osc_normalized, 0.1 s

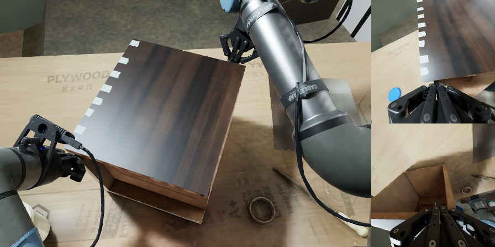R 650 -154 319, -38 34 -86, -56 -82 -8, 0. L 386 256 320, 45 -19 -87, -53 -85 -9, 1. Camera 124 16 902, 51 -4 -86, -7 -100 0

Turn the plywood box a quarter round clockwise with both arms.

[-0.010, -0.006, -0.002, -0.003, 0.008, -0.008, 1.00, 0.009, 0.008, -0.001, 0.001, 0.002, -0.008, 0.99]
